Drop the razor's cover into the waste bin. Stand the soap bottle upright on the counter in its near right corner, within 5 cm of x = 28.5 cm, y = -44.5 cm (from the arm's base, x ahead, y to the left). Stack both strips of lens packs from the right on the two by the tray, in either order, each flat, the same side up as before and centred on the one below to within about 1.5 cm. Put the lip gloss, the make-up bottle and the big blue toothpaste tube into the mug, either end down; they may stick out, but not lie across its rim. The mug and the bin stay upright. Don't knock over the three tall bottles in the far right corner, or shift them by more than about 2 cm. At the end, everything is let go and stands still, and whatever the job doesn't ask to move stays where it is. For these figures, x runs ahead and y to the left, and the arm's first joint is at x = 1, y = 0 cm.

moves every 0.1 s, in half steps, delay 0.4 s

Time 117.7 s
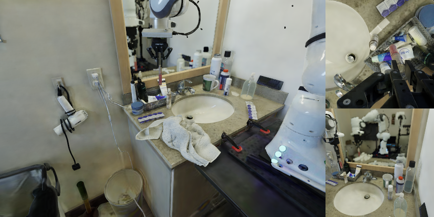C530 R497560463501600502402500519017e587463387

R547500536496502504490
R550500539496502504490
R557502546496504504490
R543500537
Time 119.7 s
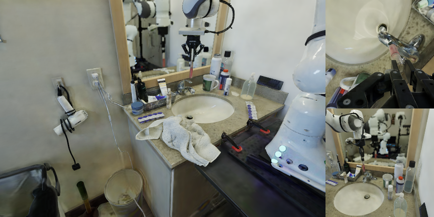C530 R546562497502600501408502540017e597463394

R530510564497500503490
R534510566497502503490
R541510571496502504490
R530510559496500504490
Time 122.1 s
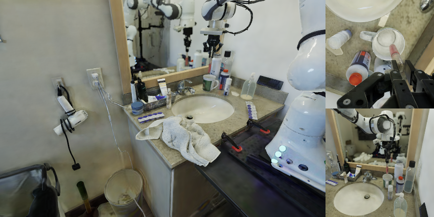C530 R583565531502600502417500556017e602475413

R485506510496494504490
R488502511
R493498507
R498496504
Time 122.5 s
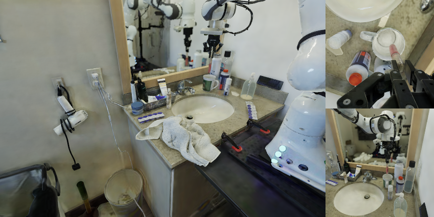C530 R583565531501600501417501555017e602476413

R500494500
R501496499
R502498496
R502500496
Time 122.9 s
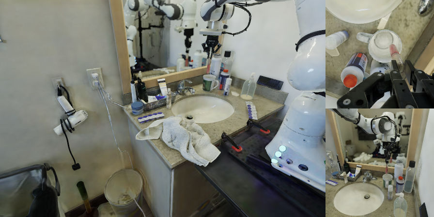C530 R581566532500600499415500553017e602478415

R502500496
R502500496
R502500496
R502500496
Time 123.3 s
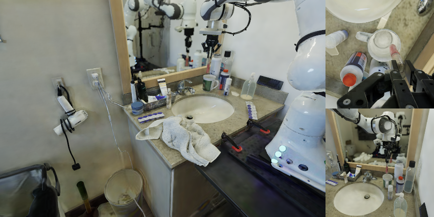C530 R581566532500600499415500553017e602478416

R500500494
R500500494
R500500494
R500500494
R500498497
hold
R500496497
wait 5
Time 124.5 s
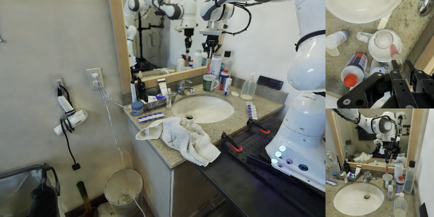C530 R581566532500600499416500553017e602478416

R498502504
R498502504
R497532508
R496560511
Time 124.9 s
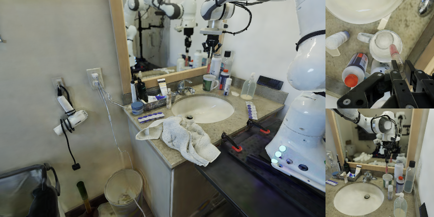C530 R582565531500600499416500554017e602478415

R495564512
R495582512
R493592514
R493588514
R494586511
R494576511
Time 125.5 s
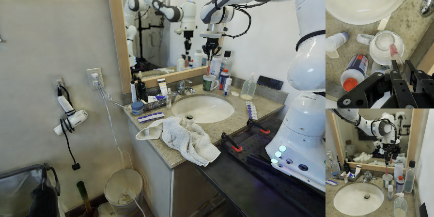C530 R582571531500600499416500554017e602478416

R492566512
R492556512
R492542512
R492536512
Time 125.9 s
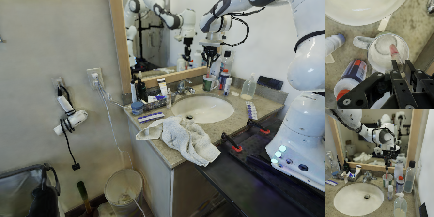C530 R582583531500600499416501554017e601482418

R492532512
R492532512
R492532512
R492532512
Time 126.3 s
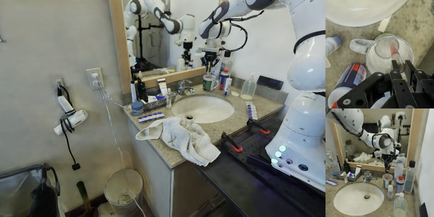C530 R582590531500600499416501554017e601484420

R494532511
R494528511
R494522511
R492516512
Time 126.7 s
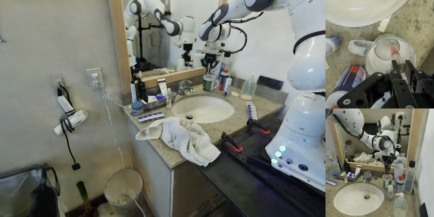C530 R582593531500600499416501555017e600485421

R492512512
R492510512
R494510511
R495508510
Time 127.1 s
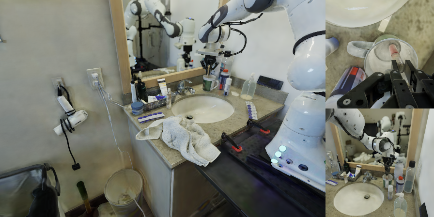C530 R582595531500600499416501555017e600486421

R495504510
R497500508
R500498506
hold
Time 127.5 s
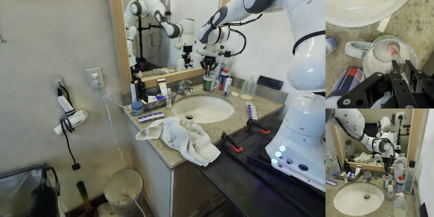C530 R582596532500600499416500554016e600486422

hold
hold
R502500496
R502500496
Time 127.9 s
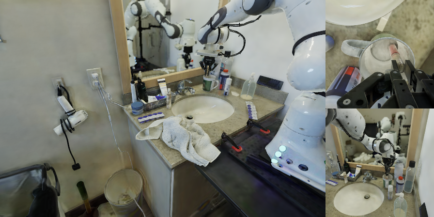C530 R581597533500600500415500553016e600487423

R502500496
R502500496
R502500496
R502500496
R502500496
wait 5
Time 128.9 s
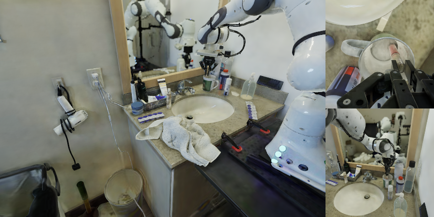C530 R581597533500600500415500553016e600488423

R500498500500500500527
R500498500500500500527
R500498500500500500527
R500498500500500500519
R501460499500500500510
R503422497
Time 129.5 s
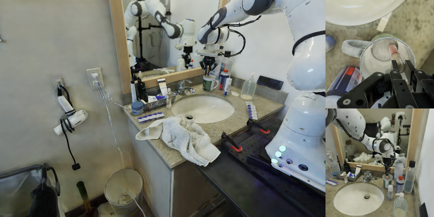C530 R581597533500600499416500554021e600488423

R531404481500504500500
R560396463501508499500
R583422446501512499500
R592450432499512499500
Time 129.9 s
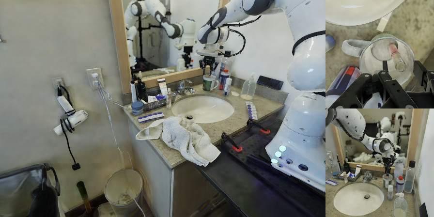C530 R581597533500600499416500554044e600488423

R590474423499512499500
R585484425499510499500
R582486427501510499500
R579484433503510500500
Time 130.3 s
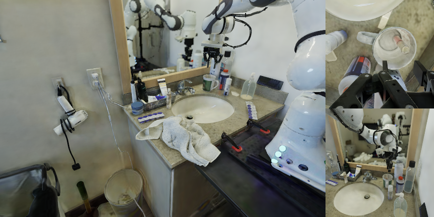C530 R588582532500600500418500557044e603480418

R581482434506510500500
R582482436506510500500
R580480437506510500500
R579480438506510500500
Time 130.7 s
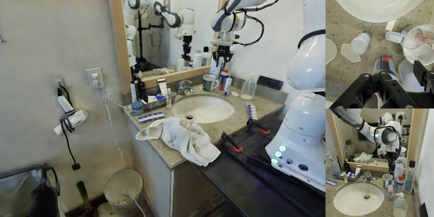C530 R602580523500600497421502562044e607473411

R579480438507510499500
R576482441507510499500
R579482441507510499500
R580480443507508499500
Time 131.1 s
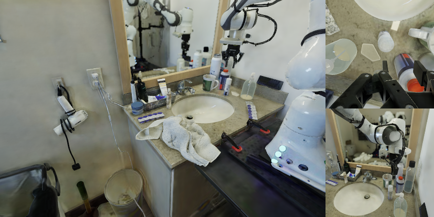C530 R614578515500600496425503566044e611468405

R576480447509508498500
R556484458509506498500
R546486465507504496500
R540488470507504496500
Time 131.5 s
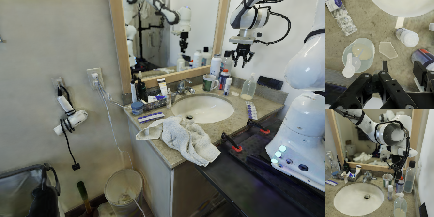C530 R626576507499600496430502571044e614463399

R538490474507502496500
R538490477506502495500
R534490481506500495500
R529490485506500495500
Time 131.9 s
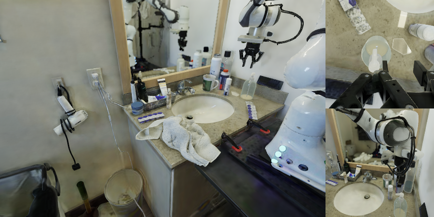C530 R635574501498600497433501574044e617461394

R528492486506500495500
R526492487506500495500
R526492487506500495500
R525492489506500495500
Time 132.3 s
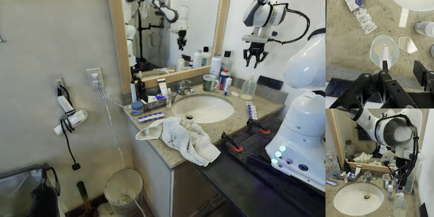C530 R639573498498600497434501575044e618460392

R522492491506498495500
R516492494507498493500
R513494497507498493500
R509494498505498493500
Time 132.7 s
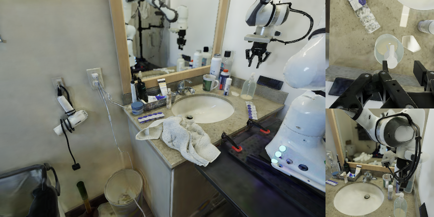C530 R642573496497600497436501576044e619459391

R510494499505498493500
R510494499505498493500
R507494499506498495500
R503496497
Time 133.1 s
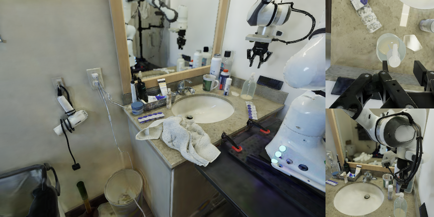C530 R643572496497600497436500577044e619459390

hold
hold
hold
hold
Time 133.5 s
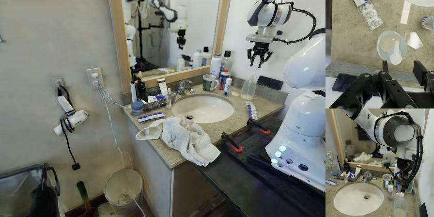C530 R644572496499600499435500576044e619458389

hold
hold
hold
hold
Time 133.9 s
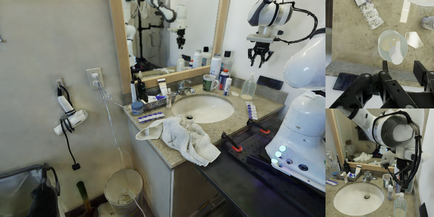C530 R644571495500600500434500575044e619458388

R503502503
R503502503
R503502503
R503502503
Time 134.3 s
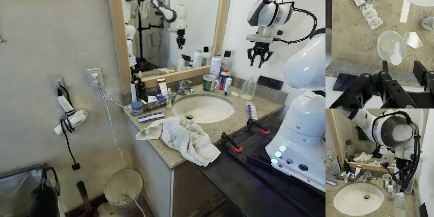C530 R644571495500600500435500576044e619458388

R503502503
R503502503
hold
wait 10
R501528501500500500510
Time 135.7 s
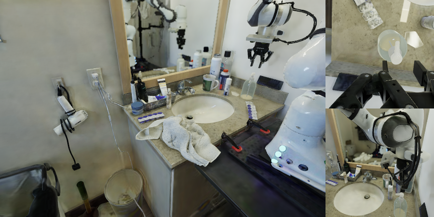C530 R644572496500600500435500576044e619458388

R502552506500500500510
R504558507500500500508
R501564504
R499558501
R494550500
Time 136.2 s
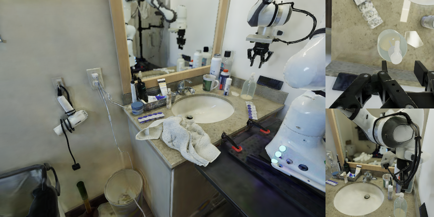C530 R644573496500600500435500576050e619458389

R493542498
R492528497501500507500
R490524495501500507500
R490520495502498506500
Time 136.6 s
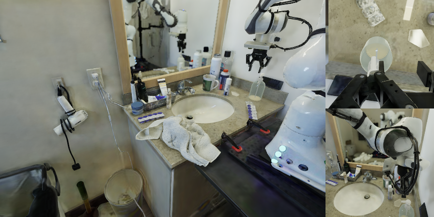C530 R646581497503600499435502576054e619461394

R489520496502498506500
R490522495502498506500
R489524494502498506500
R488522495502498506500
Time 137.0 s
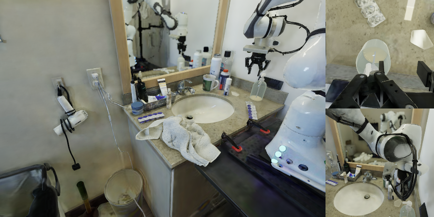C530 R646585497503600498436503577054e618462397

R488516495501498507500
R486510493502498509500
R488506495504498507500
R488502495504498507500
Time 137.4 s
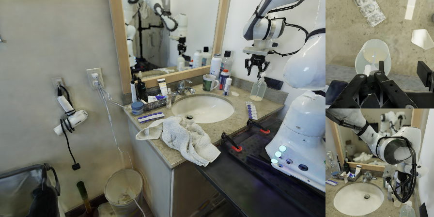C530 R646588497503600499436503577054e618463398

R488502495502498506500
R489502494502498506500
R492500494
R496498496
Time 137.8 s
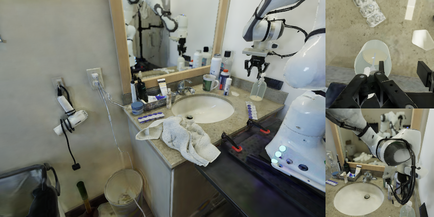C530 R646589497503600499436503577054e618463399

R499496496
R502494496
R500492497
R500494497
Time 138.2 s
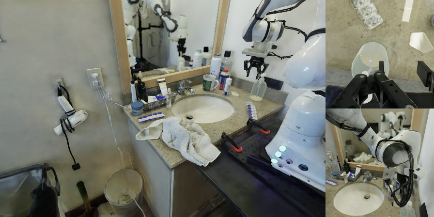C530 R645590497501600500435501576054e618463399

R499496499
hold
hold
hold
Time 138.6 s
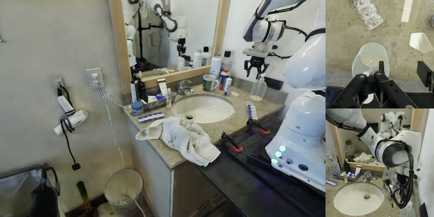C530 R645590497500600500435500576054e618463399

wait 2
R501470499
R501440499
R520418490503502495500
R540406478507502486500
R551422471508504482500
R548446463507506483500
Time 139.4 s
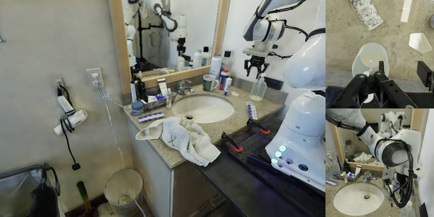C530 R644589497500600501435499576054e619462397

R536468465507508486500
R528482475505506488500
R522488483505506488500
R521490487505506490500
